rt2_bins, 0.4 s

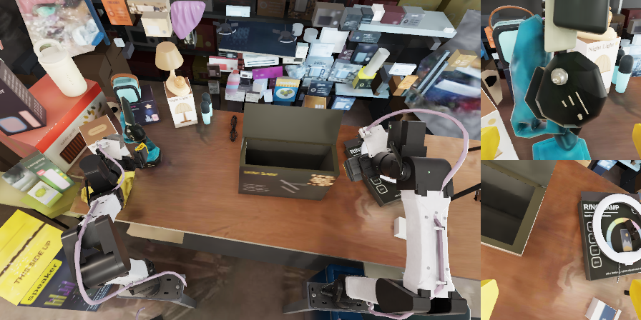R 319 -323 347, 61 -8 -79, 27 -91 30, 94. L 415 434 216, 98 -8 -16, -8 -100 0, 94. Camera -87 32 956, 53 1 -85, 5 -100 2

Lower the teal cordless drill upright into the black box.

0 128 128 128 128 128 128 0 153 129 125 129 130 131 0
